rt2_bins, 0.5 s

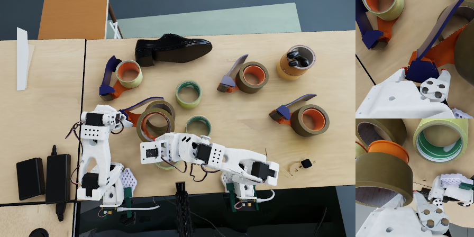R 82 57 135, 24 68 -69, -95 2 -31, 8. L 177 168 118, 31 -2 -95, -54 -82 -16, 53. Camera 6 14 696, 26 -3 -96, -5 -100 2

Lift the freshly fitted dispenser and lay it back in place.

0 131 131 118 105 143 118 255 128 127 127 128 128 126 226
